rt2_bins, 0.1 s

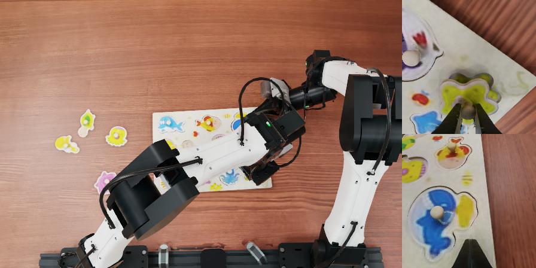R 372 -133 21, -6 83 -55, 100 2 -8, 0. L 211 -100 38, -2 -5 -100, -82 -58 4, 10. Camera 12 19 880, 33 0 -94, -2 -100 -1

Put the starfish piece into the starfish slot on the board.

0 128 128 128 128 128 128 255 128 128 128 128 128 128 255
